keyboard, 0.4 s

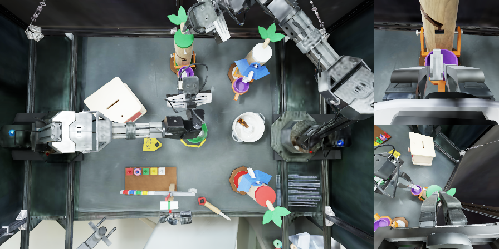R 17 574 301, -70 70 -13, -49 -34 80, 0. L 17 739 202, -11 51 85, 99 2 11, 17. Camera 852, 3 100 6, 100 -3 0

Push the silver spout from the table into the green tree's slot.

R> a2 f5 w2 i1 q1 L> r1 w1 x14
